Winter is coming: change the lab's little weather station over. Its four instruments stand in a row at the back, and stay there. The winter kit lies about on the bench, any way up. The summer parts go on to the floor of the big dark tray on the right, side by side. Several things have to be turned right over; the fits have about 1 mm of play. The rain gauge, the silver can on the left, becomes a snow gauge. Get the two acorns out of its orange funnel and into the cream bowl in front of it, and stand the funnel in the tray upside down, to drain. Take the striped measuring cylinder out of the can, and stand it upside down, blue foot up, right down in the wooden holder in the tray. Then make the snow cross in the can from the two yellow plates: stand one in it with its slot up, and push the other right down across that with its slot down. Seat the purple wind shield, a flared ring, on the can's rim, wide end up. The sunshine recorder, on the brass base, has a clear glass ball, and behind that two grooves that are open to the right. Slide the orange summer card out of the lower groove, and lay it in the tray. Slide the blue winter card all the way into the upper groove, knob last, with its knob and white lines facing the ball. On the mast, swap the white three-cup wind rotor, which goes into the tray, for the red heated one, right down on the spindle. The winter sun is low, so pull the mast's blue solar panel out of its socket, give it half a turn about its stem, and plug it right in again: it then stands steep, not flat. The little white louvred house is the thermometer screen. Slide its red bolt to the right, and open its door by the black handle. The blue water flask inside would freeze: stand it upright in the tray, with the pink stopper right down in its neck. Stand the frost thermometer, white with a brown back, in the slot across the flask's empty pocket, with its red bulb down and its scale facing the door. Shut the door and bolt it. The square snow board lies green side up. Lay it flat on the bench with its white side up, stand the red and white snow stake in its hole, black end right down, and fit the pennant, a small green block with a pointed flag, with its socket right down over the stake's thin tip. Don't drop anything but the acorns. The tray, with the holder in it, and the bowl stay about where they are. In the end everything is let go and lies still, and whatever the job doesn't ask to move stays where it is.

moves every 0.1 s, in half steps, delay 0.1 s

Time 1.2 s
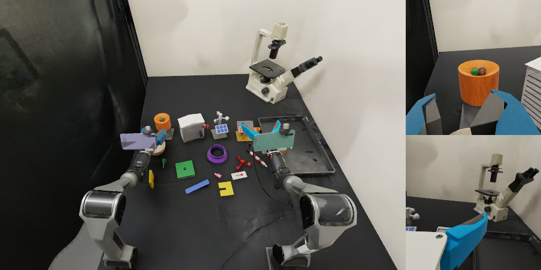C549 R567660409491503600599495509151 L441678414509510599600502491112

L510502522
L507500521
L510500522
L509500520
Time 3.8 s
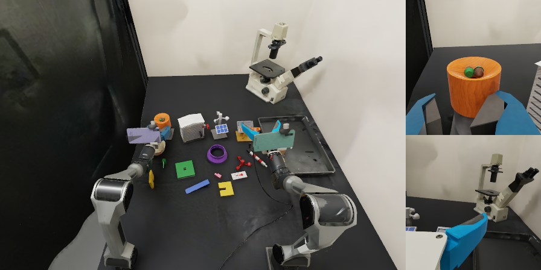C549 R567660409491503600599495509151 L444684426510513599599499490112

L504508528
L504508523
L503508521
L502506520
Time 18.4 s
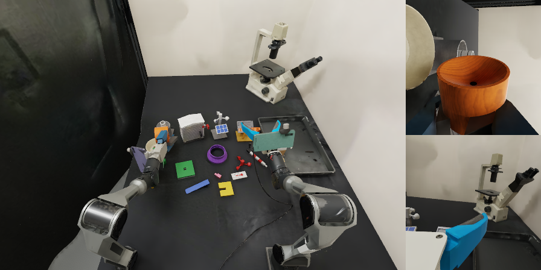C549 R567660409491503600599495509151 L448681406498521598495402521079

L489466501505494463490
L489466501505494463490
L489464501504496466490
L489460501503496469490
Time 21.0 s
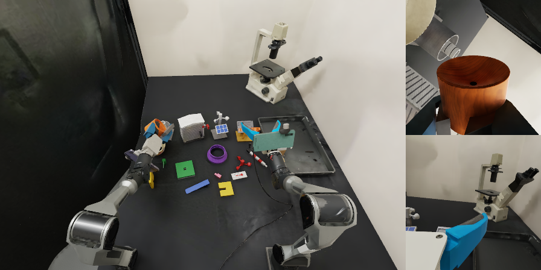C549 R567660409491503600599495509151 L443671405498520598440422515079

L500492500
L500496500
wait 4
R492494490496500505500 L511482499502502499490
R484488484492500507500 L523466496503504498490
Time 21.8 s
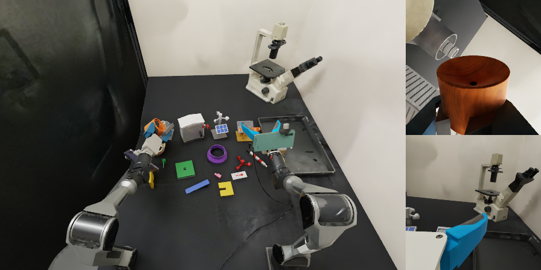C549 R567661409491503600599495509151 L442670405498520598439422515079

R474480469487498514500 L550462491506508494490
R465474458483498519500 L570462486509512491490
R472478465486498517500 L564474487507510492490
R471480464486498517460 L567480488508510489490
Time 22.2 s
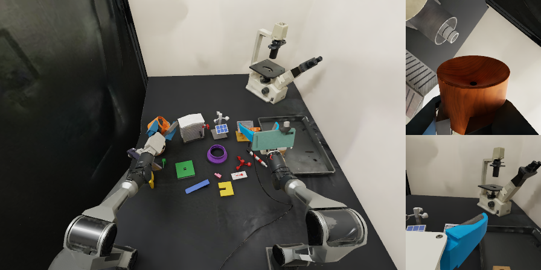C549 R563659404490510599599502510151 L450665403503517598438423516079

R469478460486496519460 L574482484509512488490
R462472457485496522469 L579484481508512486490
R459468454483494523488 L584490479507512484490
R458468453483494523500 L585496476506514485490
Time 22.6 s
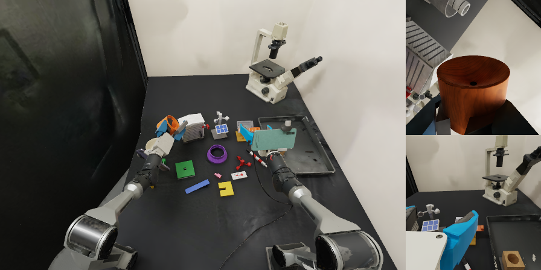C549 R557657397486519597599513511108 L462662401512512599435426517079

R457468451481494524500 L581498478506512485490
R454468450481492524500 L581500478503512485490
R454468446481492524500 L581502478503512485490
R454468446483492523500 L581508478501512486490
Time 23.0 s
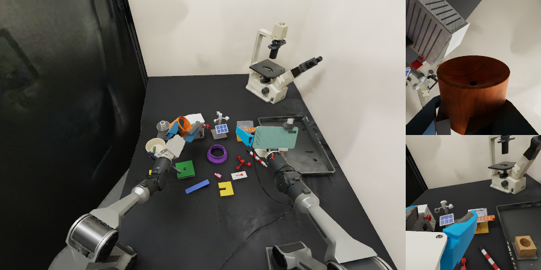C549 R550654389480528594596526512107 L477660397521507598431430520079

R453468444482490521500 L581506478503512485490
R451468445482490521500 L581504478503512485490
R452468442482490521500 L582500480503512485490
R451470445483490519500 L584498479503512485490
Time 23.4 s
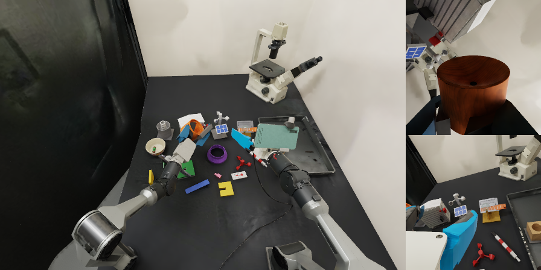C549 R544651381473535590592536514107 L489660393528504596428435524079

R451470445483488519500 L583496477503512485490
R455472447485488518500 L580498476501512486490
R456476458487490514500 L579498477502512487490
R460480469490490510500 L571500479502510487490
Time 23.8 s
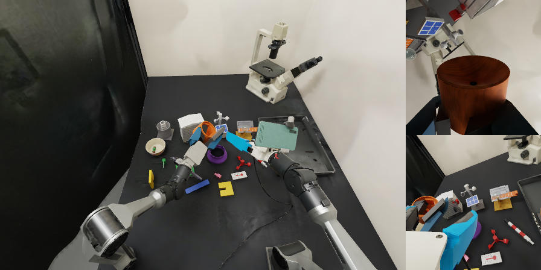C549 R536648372464542583587547514107 L505659388537500593425441530079

R468482479491492509500 L560502480501508490490
R479484487496494505500 L543502487500506491490
R481490495497496504500 L534502491501504493490
R486494503 L528504493501502493490
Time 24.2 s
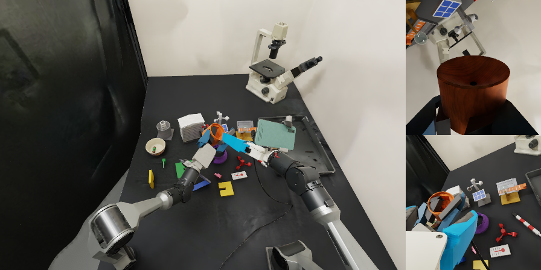C549 R531646369459544580585551515107 L514658384542497591424444533079

R488496507 L528504493
R491496509499500503500 L524504494500502496490
R491492509 L520506496
R493488508 L514506497
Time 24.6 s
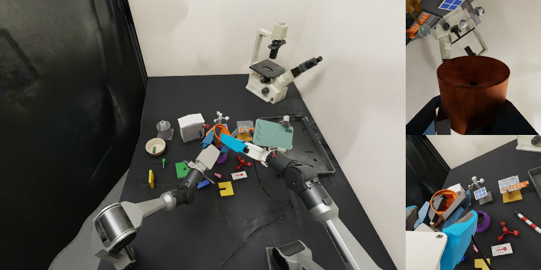C549 R530648369458545579584552515107 L518658383543496590423446534079

R495486507 L515506498501502497490
R498484508 L517506497
R498486508 L519504497500502496490
R498486508 L518504495
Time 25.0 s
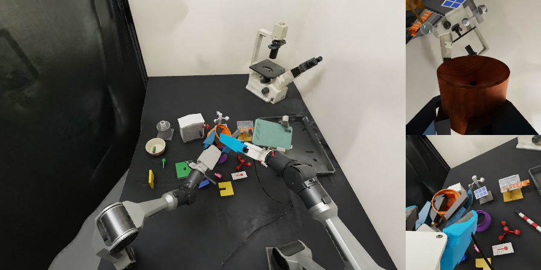C549 R529648369458545579584552515107 L520658383543495590422448535079

R498486508 L512504498
R497486506 L507506501
R497486506 L505506502
R498486505 L504506500
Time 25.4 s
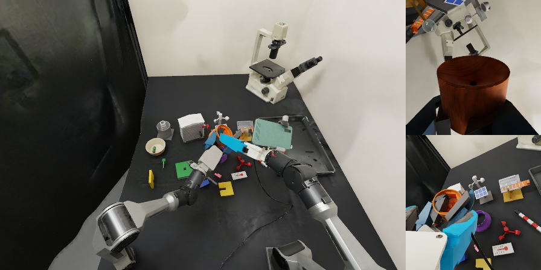C549 R529648369458545579584553515107 L521658382544495590422448536079

R499486507 L504506500
R499486507 L505506502
R499486507 L504506500
R497486506 L504506500
R497486506 L505506502
R499486507 L505506502
R499486507 L504506500
R499486507 L504506500
R488492520 L504506500
R475498534503500498500 L504506500
R470502542 L505506502
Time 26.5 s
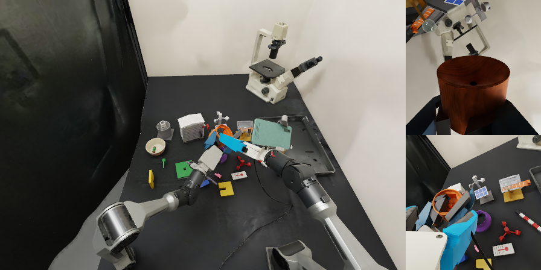C549 R528649370458546578584552515106 L521658382544495590422448536079

R474502540 L504506500
R479496532504500500500 L503504501
R483492528
R484490525
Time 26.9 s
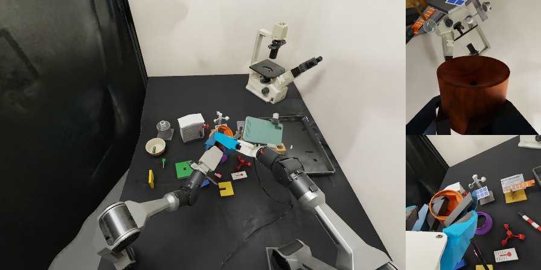C549 R525652375459547578585551514106 L522658382544495589422448536079

R486490524
R488490523
R489490522
R488490520
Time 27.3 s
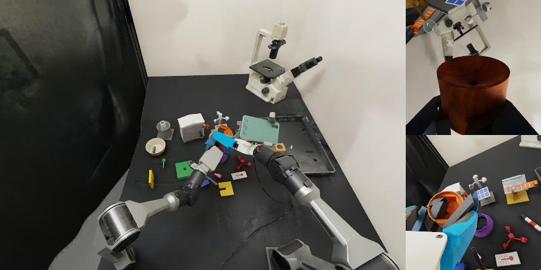C549 R523653378459547578585551514106 L522659382544495589422448536079

R488488520
R490486515
R492484511
R495482507
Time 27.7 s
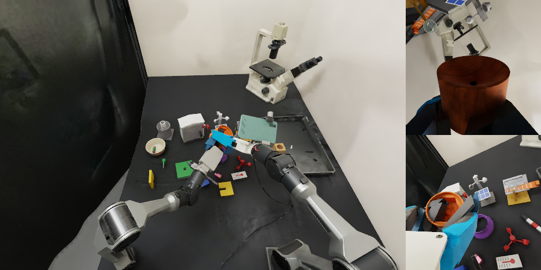C549 R522654379459547578585551514106 L522659382544495590422448535079

R495482507
R495484507
R495484507
R495484507
R497484506
R497484506
R497484506
R495484507
R495484507
R497484506
R497484506
R497484506
R497484506
R497484506
R497484506
R497486506
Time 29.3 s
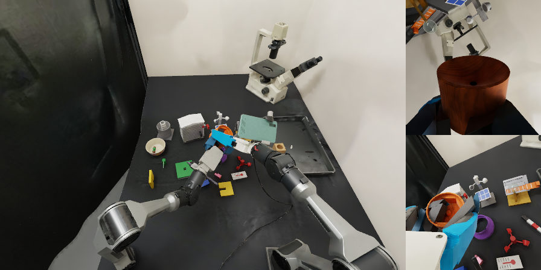C549 R522654380459546579585551515106 L522659382544495590422448535079

R497492504
R499496503
hold
R498496501500500500491
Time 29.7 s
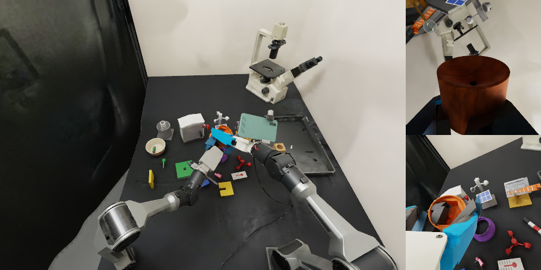C549 R522652380459545579585551515106 L522659382544495590422448535079

R499494503503500501491
R501494502501500502482
R500498500500500500482
R499500498500500500482
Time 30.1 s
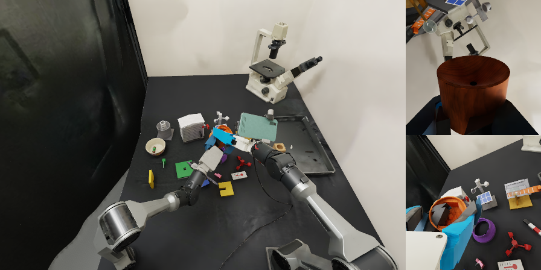C549 R522652381459544580585550516088 L522658382544495590422449535079

R497500499499500503482 L503504498
R495500498497500504482 L505506497
R496500497499500503491 L505504497
R496500497497500504491 L505504497
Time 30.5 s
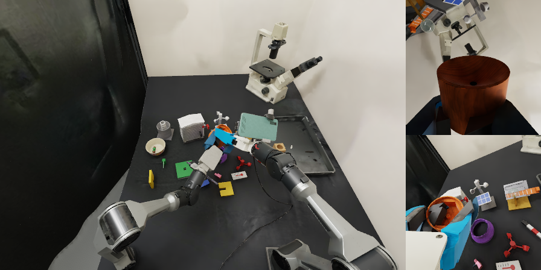C549 R522652381459544580585549516078 L521658382543494590421449535079

R496500497499500503491 L505504497
R496500497 L505506497
R496500497 L505504497
R496500497 L505504497
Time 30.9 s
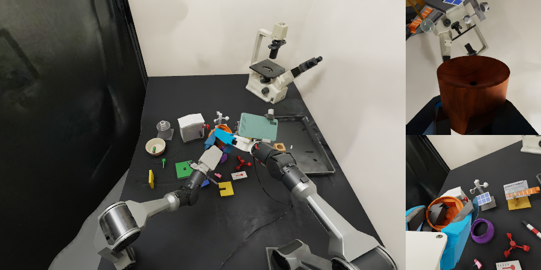C549 R522652381459544580585550516078 L521658382543494590421449534079

R495500498 L505504497
R496500497 L505504497
R496500497 L505504497499502503525
R496500497 L505504497499502503525
R496500497 L505506497499502503516
L503510498
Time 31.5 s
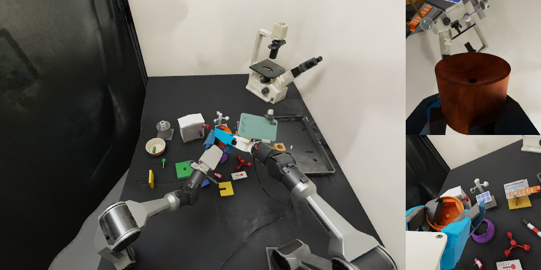C549 R522652381459545579585550516078 L521657382543493590421449534102

R500496500 L503512498
R500496500 L502512499
R501494502 L502512499
R501496502 L492514482
R501496502 L484516463
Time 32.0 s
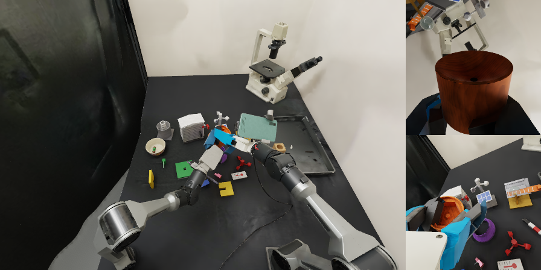C549 R522652381458545579585551516078 L522657382544493590421449535103

R501494502 L471518443
R501494502 L460518433
R518502515500504496490 L454516441496498505500
R533508527498506492490 L451516452496496505500
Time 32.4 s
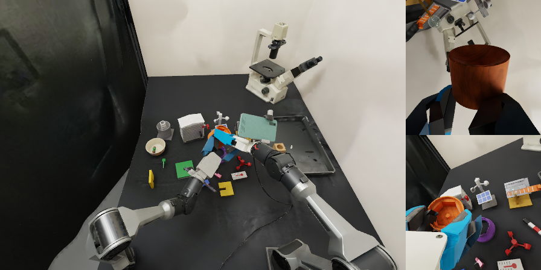C549 R522653381458545579585550516078 L519657373546493589422449536103

R551512543498510488490 L440514474491494505500
R569510554500512484490 L428514490487494505500
R566506553501512486490 L428516499484494504500
R569506554500510484490 L425522505481494506500
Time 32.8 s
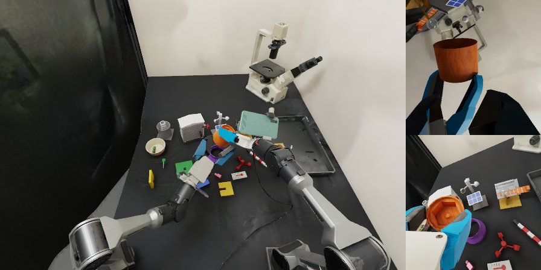C549 R529657387465550579588546510078 L510655368544495590421450536103

R571508554500510484490 L422524509478494505500
R577508556499510482490 L419524511476494506500
R557502541499508489490 L439526506481496506500
R558502539499508489490 L444526501481496506500
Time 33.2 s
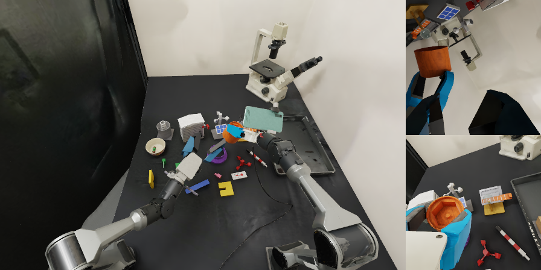C549 R540661395474554580592538505078 L499654369541502591420453537103

R563504543498508488490 L441524501481496506500
R573506549498510488490 L432520501481496506500
R558502539499508489490 L449520499484498504500
R560504538499506489490 L453516494484500504500
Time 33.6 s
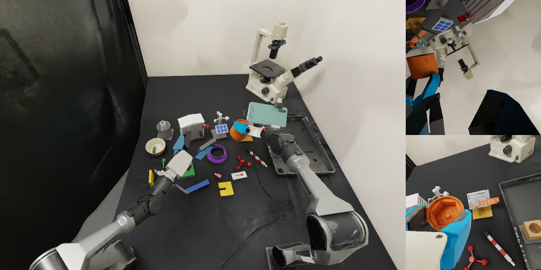C549 R549664402480558579595533500078 L489653370538510592419455539103

R566504541498506488490 L450512493484500504500
R579506548498508485490 L442508491484498504500
R561502535499506489490 L458508491489500504500
R561504535499506489490 L458510491488500507500
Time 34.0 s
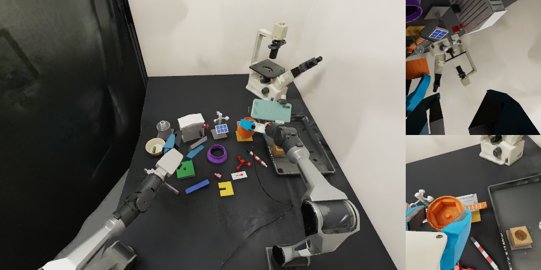C549 R558667409487560578596527495078 L480653369537516592419457540103

R568504540498506488490 L453508489487498505500
R578506546498506485490 L444506485485496506500
R564502533498506488490 L458508487488498507500
R566504532498504488490 L456510486485496506500
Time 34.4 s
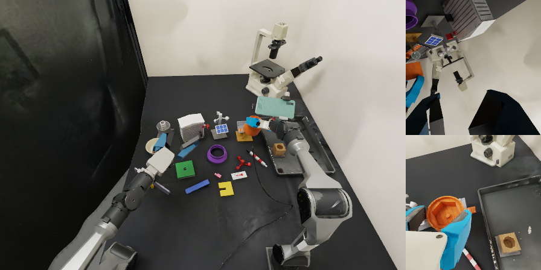C549 R567670415492563577597523492078 L472651368535521592419457540103

R570504536498504488490 L448510485485494506500
R582508544498506485490 L438510484482494505500
R564504533499506489490 L456512486487496505500
R563504531499504489490 L458512482485496506500
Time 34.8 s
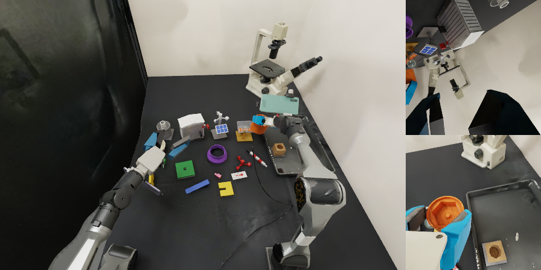C549 R576673421497565576598518489078 L464650367530526592419457539103

R571504534499504489490 L450510480484494504500
R583506539498504488490 L437508478482492505500
R568502528499504489490 L455510481487496505500
R565506526497504490490 L463510479487498505500
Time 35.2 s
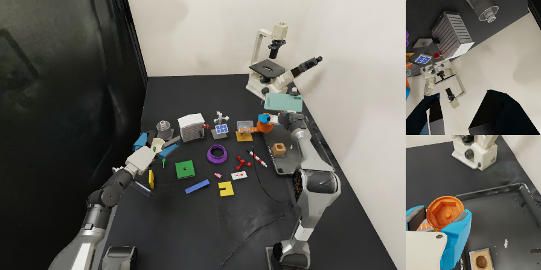C549 R586677427502566575598513487078 L454649365525533591418457538103

R568508528497504490490 L461508478486496503500
R580512533498504488490 L452506476484494504500
R567506522499504489490 L468508479488496502500
R569510521499504489490 L475510480488498502500
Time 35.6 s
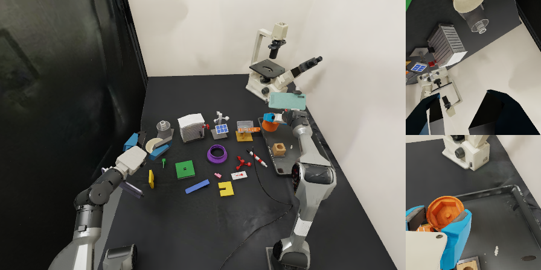C549 R596682433506568573598509484078 L445648363519539590418456536103

R573514524499504489490 L474512482488498502500
R580518529498504488490 L469512481488498502500
R579526523496504489490 L475514484488498502500
R568528515496502489490 L485514485489500501500
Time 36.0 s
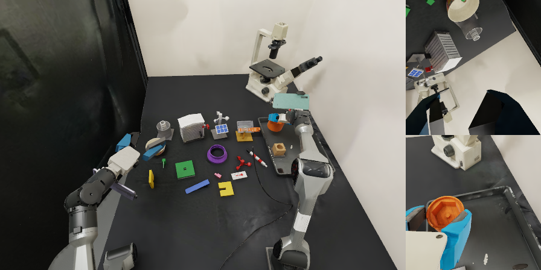C549 R605687437509569572598506482078 L440646361516542589417456535103

R556524510497502490490 L494514490490502499500
R540518505498500492490 L496516493492502498500
R528510505501500493490 L502516495495502498500
R521502504503500494490 L507516496495502498500
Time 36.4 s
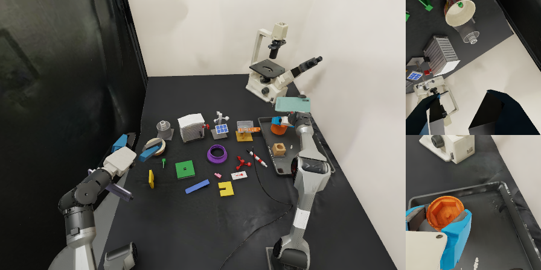C549 R612696439512572569598503480078 L437645359514544589418455535103

R519496505504500495490 L507514496494502497500
R518498504504500495490 L505516497495502496500
R516502500 L505514497495502496500
R518502499 L507516496495502496500
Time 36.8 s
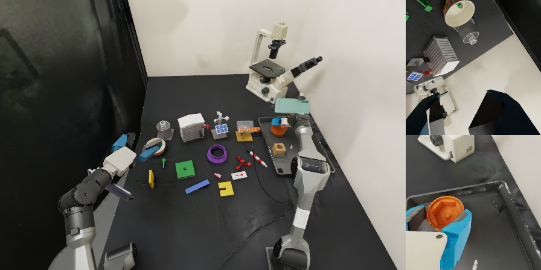C549 R613698440512571569598502480078 L436645359513544589418454535103

R515502498 L508516498495504496500
R516502500 L508516498495504496500
R515500498 L508518498495502496500
R513500495 L510518497493502495500
